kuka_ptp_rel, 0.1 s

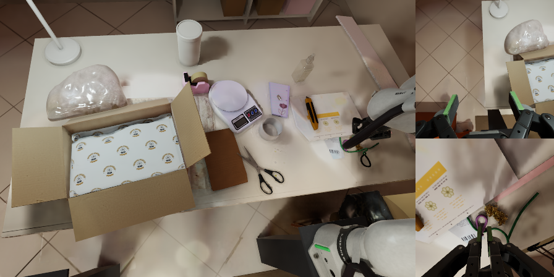R joints -16 6 -13 -153 -1 154 7, 345 -681 57, -8 1 -100, -54 -84 3, 13. L joints 5 -62 6 -159 2 127 10, 352 541 412, 49 1 -87, 1 -100 0, 91. Camera 109 -14 809, 37 -13 -92, -16 -98 8

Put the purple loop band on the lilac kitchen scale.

R: PTP_REL {A1 -0.16, A2 0.62, A3 0.17, A4 0.07, A5 0.41, A6 0.52, A7 -0.34}
R: GRIP(13.5)
L: GRIP(90.7)
